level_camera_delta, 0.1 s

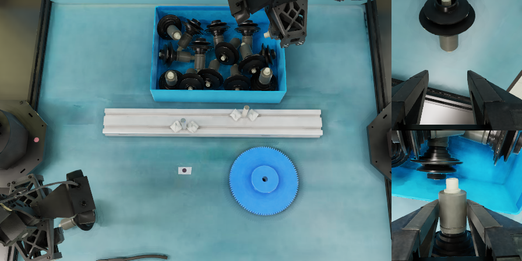R 164 688 422, 0 100 0, -18 0 98, 24. L -290 695 15, 1 100 -1, 34 -2 -94, 33. Camera 801, -2 96 27, 100 2 0

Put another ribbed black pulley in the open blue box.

R498504504499500501476 L498506500502500502501
